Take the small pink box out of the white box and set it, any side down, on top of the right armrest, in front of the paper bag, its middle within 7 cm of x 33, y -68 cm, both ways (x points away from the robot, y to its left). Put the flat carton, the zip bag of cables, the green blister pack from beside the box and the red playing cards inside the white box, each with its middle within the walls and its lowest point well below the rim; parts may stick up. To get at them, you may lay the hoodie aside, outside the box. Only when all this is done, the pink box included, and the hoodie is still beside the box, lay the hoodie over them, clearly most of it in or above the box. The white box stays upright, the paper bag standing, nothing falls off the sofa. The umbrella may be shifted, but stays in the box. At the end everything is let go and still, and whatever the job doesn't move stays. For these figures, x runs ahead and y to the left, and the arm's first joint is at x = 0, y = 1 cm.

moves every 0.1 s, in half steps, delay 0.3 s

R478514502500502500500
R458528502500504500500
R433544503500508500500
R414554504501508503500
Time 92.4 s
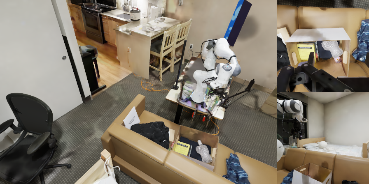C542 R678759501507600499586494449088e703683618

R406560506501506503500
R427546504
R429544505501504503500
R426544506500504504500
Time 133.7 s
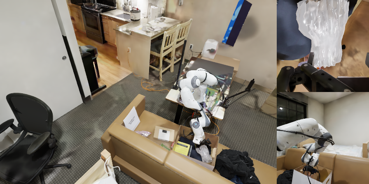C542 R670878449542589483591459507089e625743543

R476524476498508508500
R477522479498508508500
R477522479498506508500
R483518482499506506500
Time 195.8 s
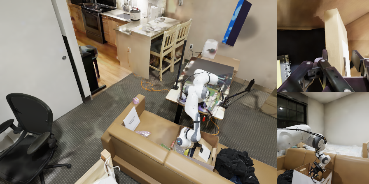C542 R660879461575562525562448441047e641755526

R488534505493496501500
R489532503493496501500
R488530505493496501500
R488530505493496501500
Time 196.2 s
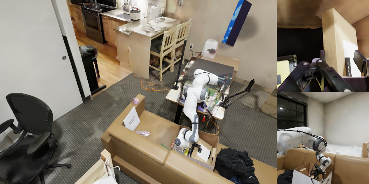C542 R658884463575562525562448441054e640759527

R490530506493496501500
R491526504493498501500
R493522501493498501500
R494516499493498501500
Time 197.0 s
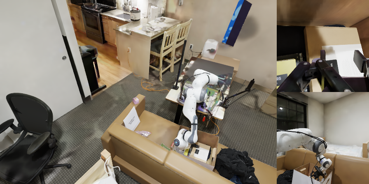C542 R657888464575562525562448441054e640763527

R496510503
R499506502
hold
hold
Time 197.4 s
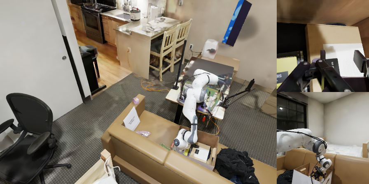C542 R657890464574562524563447443054e640763527

R499496497
R501496498
hold
hold
hold
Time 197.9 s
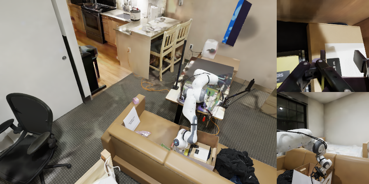C542 R656891464574563524563446444054e640764527

R503496499
R503496499
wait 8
R491474504
R482450508
R463408514
R448374520
R439350524
R437342530
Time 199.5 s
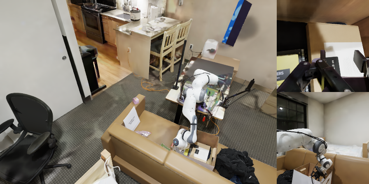C542 R655888464575562523563446444054e639762528

R431350536
R426362542
R421398546497502505493
R420428548491508509493
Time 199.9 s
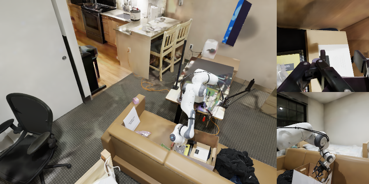C542 R645868464575562522562445444054e635749531

R422450549488510510495
R447472540489508508500
R444486536486510509500
R439496533483514511500
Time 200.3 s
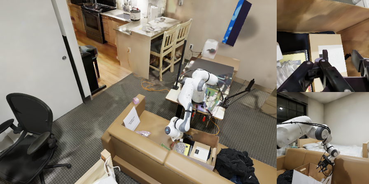C542 R632852468575564518561444443047e632738537

R427500536480516512500
R440498532485512510500
R435498533485514510491
R431500531482514513491
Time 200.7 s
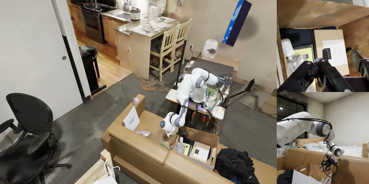C542 R622849472574566509558442443047e629732542

R421502533479516514494
R439500529484512512500
R437506532484514512500
R434516530482514513500
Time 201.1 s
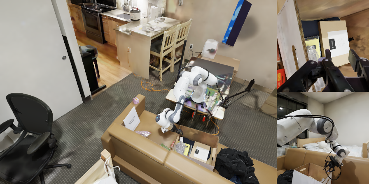C542 R611850476572569497556439443038e626729548

R424522532479516514500
R442518528483514511500
R443530526483514511500
R442544524482516513500
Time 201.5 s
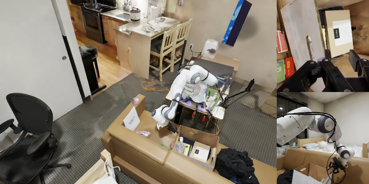C542 R600851480569571485554437444038e623727553

R438558523479518514500
R452552518483512511500
R454562518484512509500
R454572514483514511500
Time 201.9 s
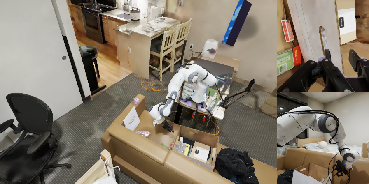C542 R590855484563572472551434445038e620728558

R451582510480516512500
R462568507484512509500
R460570506481512510500
R453572502480514512500
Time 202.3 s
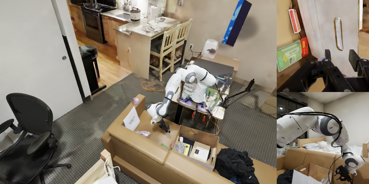C542 R583863488558572462550432447038e617732562

R444580502477516513500
R453566500481514510500
R453572500481514510500
R452578497480516512500
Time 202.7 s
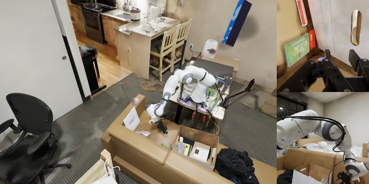C542 R578873491552571452548429448038e613738566

R447588497477518513500
R457574495481514510500
R465582493486510509500
R469588486491506509500
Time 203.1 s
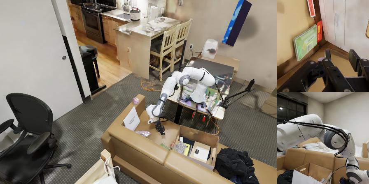C542 R572882493545568442547427451038e610746570

R473594479494504508500
R477582479494504508500
R483580477496502507500
R486574479498500508500
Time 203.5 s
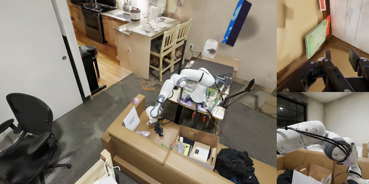C542 R569893495541565436545424453038e608757573

R489566478498500508500
R491558479499498506500
R492552482501498507500
R492544485501498507500
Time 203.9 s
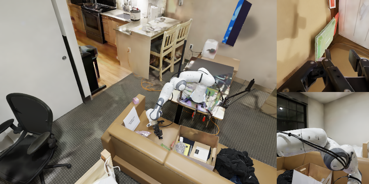C542 R568901493540563434545423454038e608766573

R494540486502498505500
R495538488502498505500
R497536489
R498536490
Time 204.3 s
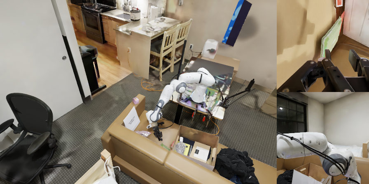C542 R568907492539563433545424454038e609773571

R498532492e515532476
R497526494e514526478
R498520495503496504500
R499516497503494504500
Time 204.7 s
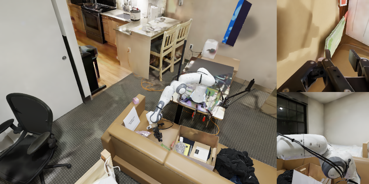C542 R568910491538563433545424454038e610776570

R500514500501494503500
R500512500
R502510501
R502506501
